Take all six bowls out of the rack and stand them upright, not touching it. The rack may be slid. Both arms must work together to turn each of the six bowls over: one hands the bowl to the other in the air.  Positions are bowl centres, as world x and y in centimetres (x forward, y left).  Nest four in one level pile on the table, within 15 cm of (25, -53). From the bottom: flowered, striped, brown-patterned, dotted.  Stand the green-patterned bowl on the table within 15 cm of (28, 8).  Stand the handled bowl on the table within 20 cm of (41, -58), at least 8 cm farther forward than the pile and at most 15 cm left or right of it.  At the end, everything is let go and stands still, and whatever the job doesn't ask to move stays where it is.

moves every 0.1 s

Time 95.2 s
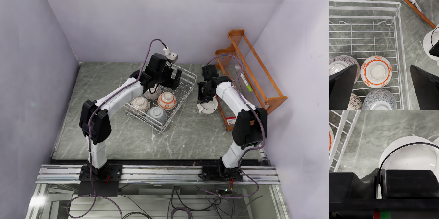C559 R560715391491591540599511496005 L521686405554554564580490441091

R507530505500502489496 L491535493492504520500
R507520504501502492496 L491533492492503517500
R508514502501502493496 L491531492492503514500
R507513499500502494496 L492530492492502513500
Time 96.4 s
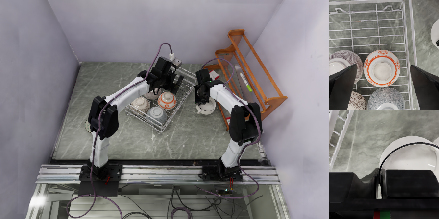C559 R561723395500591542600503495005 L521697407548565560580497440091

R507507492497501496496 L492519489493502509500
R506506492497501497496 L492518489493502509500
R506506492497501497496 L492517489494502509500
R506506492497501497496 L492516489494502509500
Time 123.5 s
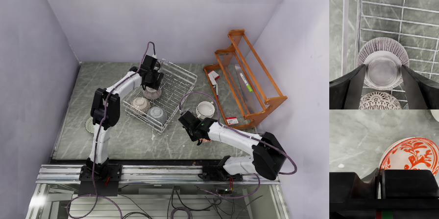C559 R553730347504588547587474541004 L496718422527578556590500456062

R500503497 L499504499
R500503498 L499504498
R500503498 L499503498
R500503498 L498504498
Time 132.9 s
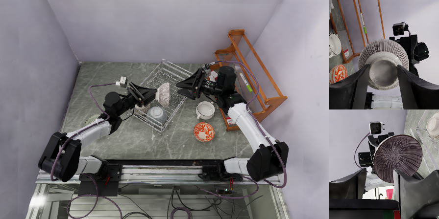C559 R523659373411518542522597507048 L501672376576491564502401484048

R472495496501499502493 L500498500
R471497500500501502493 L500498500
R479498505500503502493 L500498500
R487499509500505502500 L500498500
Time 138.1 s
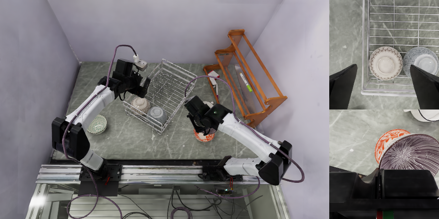C559 R553705347498590544589482541003 L479691396538567564585503447091

R510505500502501495498 L497536492488501506500
R510505500502502495498 L497532491488501505500
R510504500502502495498 L498533491488500505500
R510502500502502495498 L498534491488500505500
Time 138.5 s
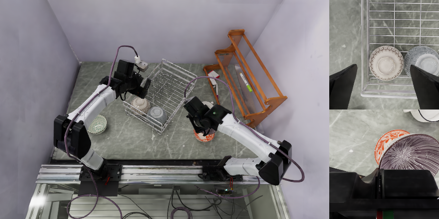C559 R553706347499589545589481541003 L479693396537568563585503447091

R510502500502501495498 L498533491488500505500
R510503500501501495498 L497531490488500505500
R510503500501501495498 L497528490489500505500
R510503499501501495498 L497526489490500504500
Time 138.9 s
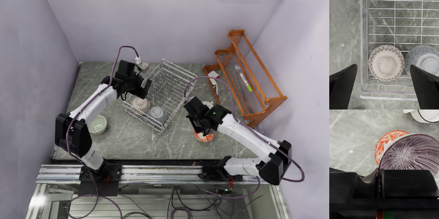C559 R553706347498589545589481541003 L479695397536570562585503447091

R511503499501501495498 L497525489490500504500
R511503499501501495498 L497525489490500504500
R511503499501501495498 L497525489490500504500
R510502499501501495498 L497525489490500504500
R510502499501501495498 L497525489490500504500
R509502499501501496498 L497523490490500504500
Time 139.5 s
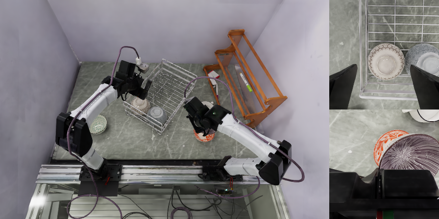C559 R553706347500589545589480540003 L479698396535572560585503447091

R509501499501501496498 L498518491492500503500
R508501499500501496498 L498511493495500502500
R508501499501501497498 L499504496
R508501499501501497498 L499502497
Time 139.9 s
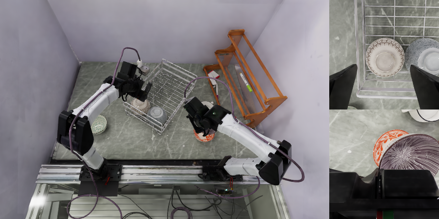C559 R553706347500589545589480540003 L479701395534576556585502447091

R508501499501501497498 L499502497
R507500499501501497498 L499502497
R507500499501501497498 L499502497
R507500499 L499502497
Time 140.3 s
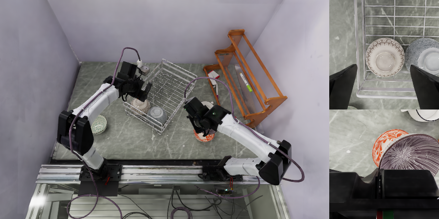C559 R554706347501589545589479540003 L479701395534576556585502447091

R506500499 L500502498
R506500499 L500502498
R506500499 L500501498
R506500499 L500501498
R506500499 L499501499
R506500499
R505500499
R505499499
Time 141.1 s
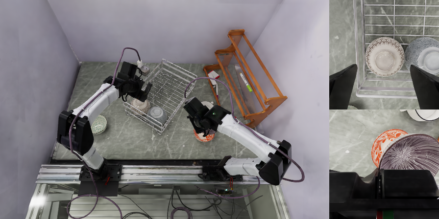C559 R554706347502589546589478540003 L479701394533576555584502446091

R504499499
R504499498
R504499498
R503502498 L500503499
R503505498498500499498 L500506500
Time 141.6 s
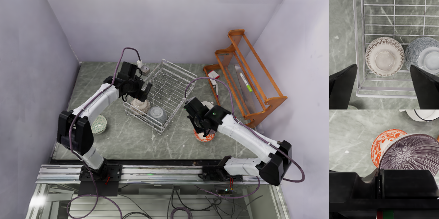C559 R554706347502589546589478539003 L479701394533576555584502446091

R501516497496500498498 L500516501497500501481
R499525497495499499498 L501525502494500502481
R497532498494499499498 L501534502492500503474
R495532499494499500498 L501537502491500503487
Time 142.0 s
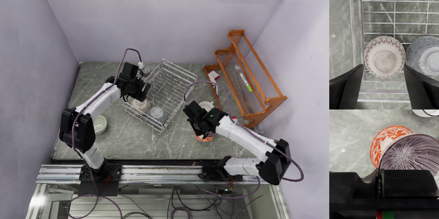C559 R556713346505590543588476540003 L479706395532579552584501446066

R493528500495499501498 L501533501493500503491
R491520501496499503498 L500523500495500502500
R492516500497499503498 L500519500496500501500
R493515500497499503498 L500518500497500501500
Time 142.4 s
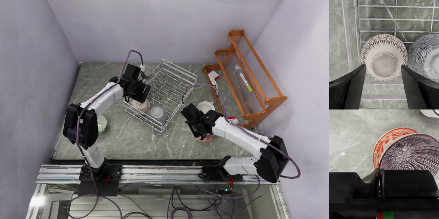C559 R555719347505591542588476541003 L479712395530582548584500446061

R495515499497499502498 L500519500496500501500
R496515498497499502498 L500519499496500501500
R496514498497499502498 L500519499496500501500
R496512498497499502498 L500516499
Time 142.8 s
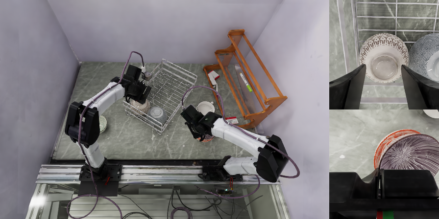C559 R555722347504590542588477541003 L479715395529584545584500446061

R495511498497499502498 L500515499
R496511498496499501498 L500515499498500501500
R496509498496499501498 L500513499
R497508497496499501498 L501512500
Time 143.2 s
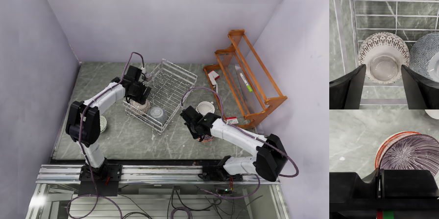C559 R554724347504590543588477541003 L479716394529585544584500446061

R497506497496499501498 L500510501
R497505496496499501498 L500509501
R498505496496499501498 L500509501
R497505496496499501498 L501509500
R498505496496499501498 L501509501
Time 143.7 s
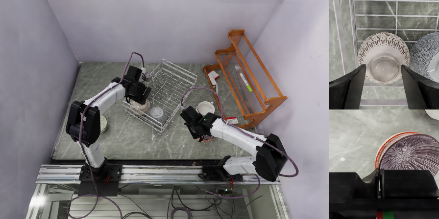C559 R554724347504590543588477540003 L479717394529585544584500446061

R498505496496499501498 L500508500
R498505496496499501498 L500507501
R498505496496499501498 L500506500
R498505496496499501498 L500505500
R498505496496499501498 L500506500
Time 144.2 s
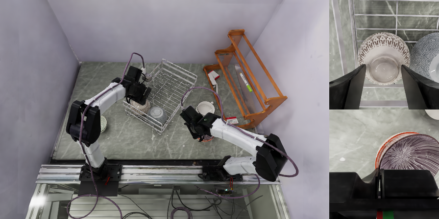C559 R554724347504590543588477541003 L479717394529585544584500446061

R498505496496499501498 L500505500
R498504496496499501498 L500505500
R499503497 L500505500
R500502499 L500505500
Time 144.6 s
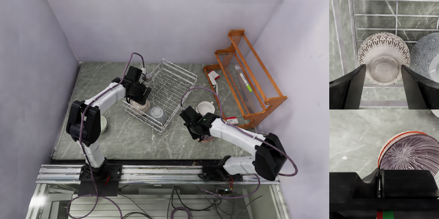C559 R554725346503591540588479542003 L479717394529585544584500446061

L500505500
L500505500
L500504501
L500502501
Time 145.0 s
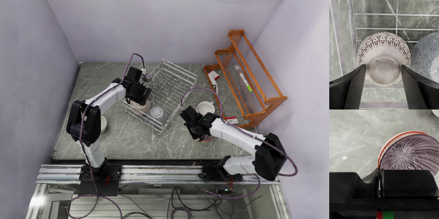C559 R554725346503592540589479542003 L479718394528585544584499446061

hold
hold
hold
hold
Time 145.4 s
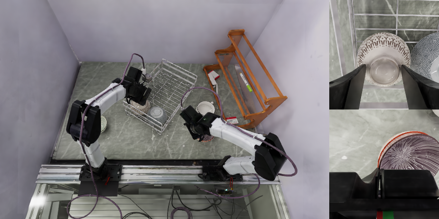C559 R554725346503592539588479542003 L479718394528585544584499446061

R500500500500500500514 L500501500499500500460
R500500500500500500514 L500501500499500500460
R500500500500500500512 L500502499499500500460
L499504496498500501460
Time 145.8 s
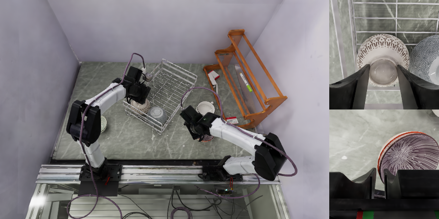C559 R554725346503592540588479542015 L480718395529584545584500446048

L498504496498500501460
L498504496498500501460
L498504496
R500496499 L499501497
R500492499 L500498498499500500490
R500477500 L502485501502500499490
R499463500 L505473504506500497490
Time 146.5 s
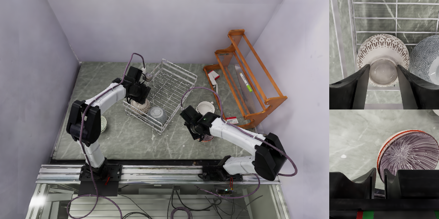C559 R554723346503592539588479542015 L480718395529584545584500446048

R496450504500501506500 L507452506511500495490
R495446505500502510500 L508433509516499493490
R497455504497503514505 L508418508520499491490
R498470499497502511505 L508421509519499492490
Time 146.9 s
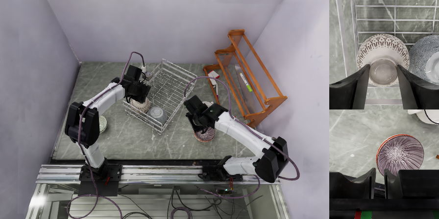C559 R552710350496591540591487538018 L480712395531582549584501446048

R495477499496501512500 L507418507521499491490
R493479499496500513500 L505423505519499491490
R489470506496501520500 L504423500518498488490
R485463511497503525500 L505416497519498485490
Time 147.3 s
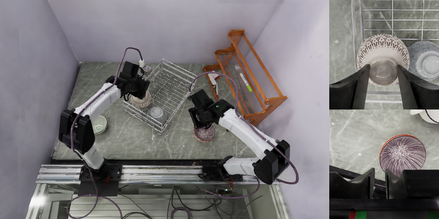C559 R552707351489592537593497536020 L481701396534575556584503446048

R486469507499501521507 L505425498517498486490
R483468506498500522507 L507432497513498482490
R481466506498500525505 L511440496509498478490
R480459511498502529500 L516448494504499472490
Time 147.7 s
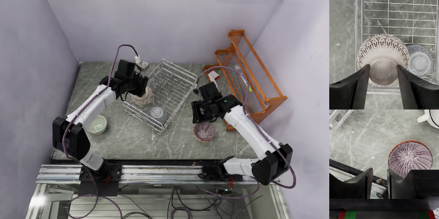C559 R550699355471589535594519530026 L482691393540568561585497448048

R479456514498503531500 L518451492502499468490
R476456513498502532507 L517453491501498466490
R473455513498502533507 L517456490500498465490
R473455515498502534508 L519459489499499464490
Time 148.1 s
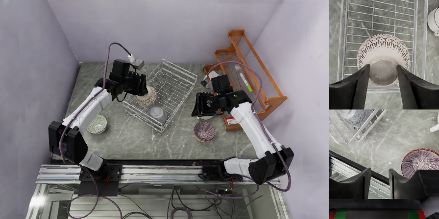C559 R547690359451580536587543523033 L485687390553562558584473453048

R473453515498502535500 L520459489499500464490
R473451516498502535505 L520457489499500463490
R474449516498502535500 L520454489500500463490
R474447517499502535506 L520452489500500463490
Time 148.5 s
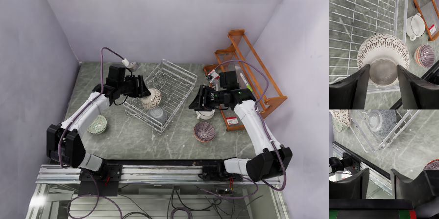C559 R543682364433565537573567515039 L489688386565552555575447461048

R475446517499503535500 L519451490500501463490
R476446517500503535506 L518450490501501463490
R478448516499502535500 L517450489501501463490
R478452514498502534506 L517450488501501463490
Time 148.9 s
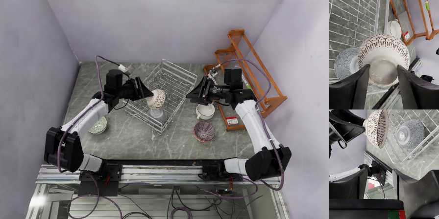C559 R538671370420544542552585509045 L494687383575539553559425471048

R479452512498502533500 L516447488501501464490
R483459507500500525500 L512447492505501471490
R481463503502499520500 L511447492506501473490
R479467499503498515500 L510448491507502475490
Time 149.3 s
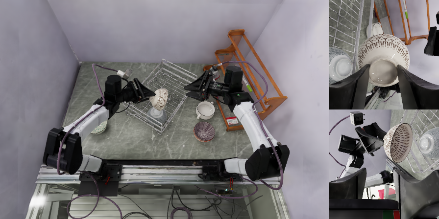C559 R534665375415528545533594504048 L497685381580526554542412480048

R478473498503498512500 L509452489506502476490
R480478496503498509500 L508454489507503480490
R482482496503499507500 L508454489506502479490
R485487498503500505500 L509454487507502479490
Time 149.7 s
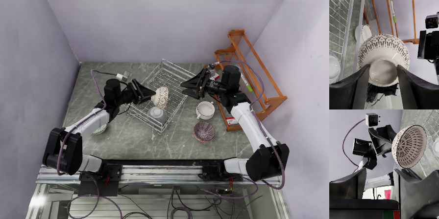C559 R529661375413521544525597505048 L498683380582517555530406485048

R486490498502500503500 L510456486506503477490
R489491498502499502500 L507457488507502481490
R492492498502500502500 L506456490507501481490
R494492499503500502500 L506457490507501480490
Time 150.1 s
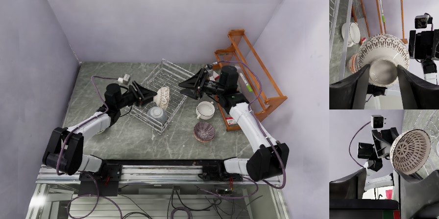C559 R527660375412520544524597504048 L500681378584508554517402488048

R495492499503500502500 L505461491507501483490
R495493498503499502500 L503464493507500485490
R495494498502499501500 L502464496507500488490
R495494498 L501467497507500490490
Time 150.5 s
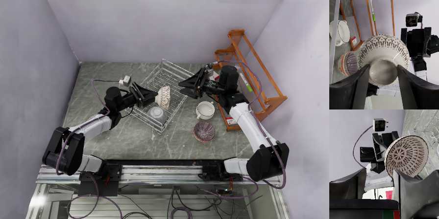C559 R527660375413519545524597505048 L501678376584501554508401489048

R495494497 L501471498507500492490
R495494497 L500474498507500493490
R495494497 L500475498507499494490
R495494497 L500477498507499494490
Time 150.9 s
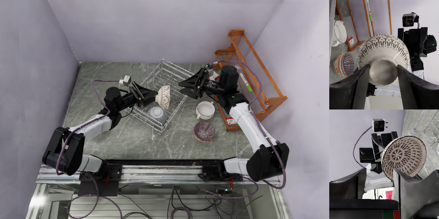C559 R527660375413519545524597505048 L502677376584499554506401489048

R495494497 L500477498507500495490
R496494498 L500476498507500495490
R497494499 L500476499507500495490
R499495500 L499476499507500495490
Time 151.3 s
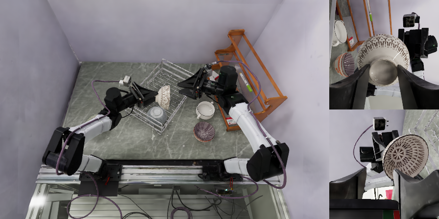C559 R526660374412519544524597505048 L502677376584499554506401489048

R499495500 L499476499507500495490
R500494500 L500476499507500495490
R500495500 L500476499507500495490
R500495500 L500476499507500495490
R500495500 L500476499507500495490
R500494500 L500476499507500495490
R500494500 L500477499507500495490
R500495500 L499480499506500496490
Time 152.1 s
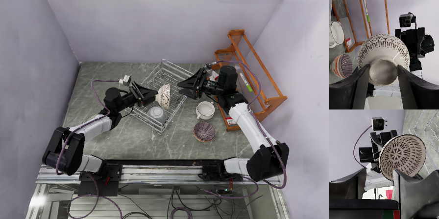C559 R526660374412519544524597505048 L502675376584496554503401487048

R500495500 L500483499505500497490
R500495500 L500487499504500498490
R500495500 L500488499503500499490
R500495500 L500489499503500499490
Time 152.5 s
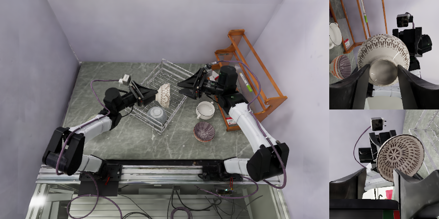C559 R526659375412519544524597505048 L502674376584495554502401486048

R500495500 L500489499503500499490
R500495500 L500489499503500499490
R500496500 L500489499503500499490
R500496500 L500489499503500499490
R497496500 L500491499
R495497499501499501500 L500493499502500499490
R485499498501499502500 L499495499501500500490
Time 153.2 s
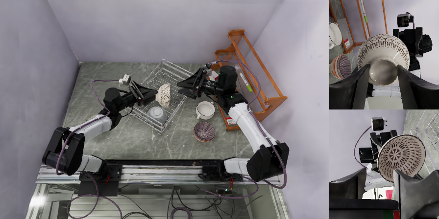C559 R525659374412518544523597506048 L502674376584494554502401486048

R477501497501499503500 L499496499
R471504497501499503492 L499496499
R469509499499499503492 L499496499
R478513503498501501493 L499496499
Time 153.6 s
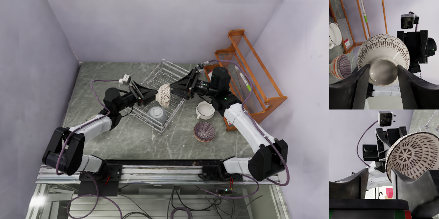C559 R517657372410514540520597510041 L502674376584494554502401486048

R486512506498502501500 L499496499
R494510506498503500500 L499496499
R498509505 L499497499
R499510504498502499460 L500498500
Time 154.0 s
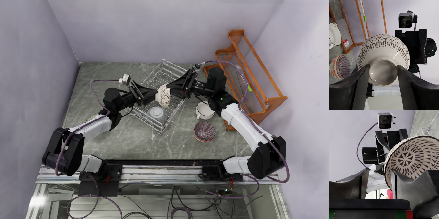C559 R513658372410513541519598510033 L501673375584494554502401485048

R499511503498501499460
R500511502498501499474
R499507501 L501504501
R499507501 L501504501
R499507501 L501504501
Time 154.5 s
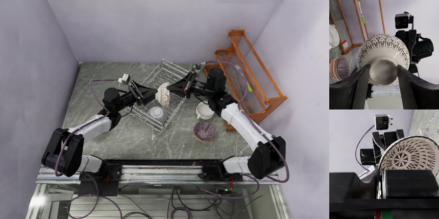C559 R514658373410514542519598509004 L501672375584492554501401484048

R499508501 L500504501498500501519
R499507501 L501504501498500501519
R499507501 L501504501498500501518
R499504500 L501504501
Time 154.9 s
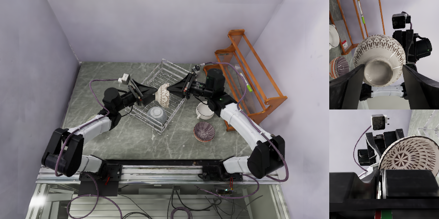C559 R513660373411515542520598507004 L501672375584492554501401484066

L501505500
L501505500
L501505500
R503498499 L498505500498501501509
R506495499 L494505500499501502509
R515493497501499496497 L489506500500501506522
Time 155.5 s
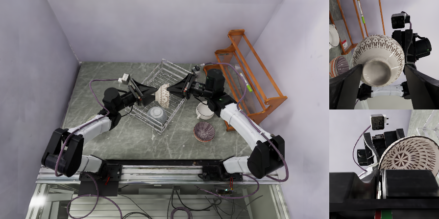C559 R513661373411516542520598506004 L501672375584492554501401484076

R524491495502499493497 L486508500501501509516
R530494490504497486497 L487513502503501517514
R533493485508495481497 L492516502506502522500
R531496478510493477497 L499522501506504527500
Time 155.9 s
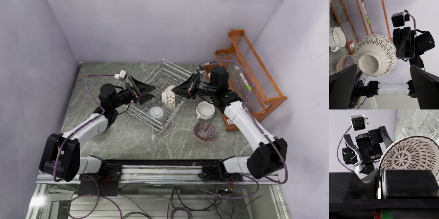C559 R520664373414528543534594506004 L498669376585497553511403477091

R529503472509491474497 L501529501506504530500
R529511471508491472497 L501535501505503532500
R531516473507493471497 L501537499504503533500
R533518475507494470497 L501538499504503534500
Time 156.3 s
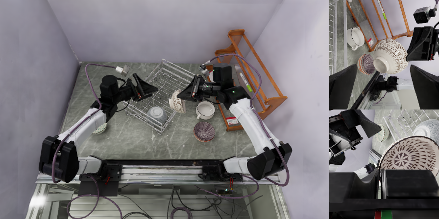C559 R527667367421547539555582515004 L499671376585512551533412466091

R534518476507494470497 L501538499505503534500
R534517476507494470497 L500539500505502534500
R534515477507494470497 L499542501504502535500
R532515476507494470497 L498545502503501536500
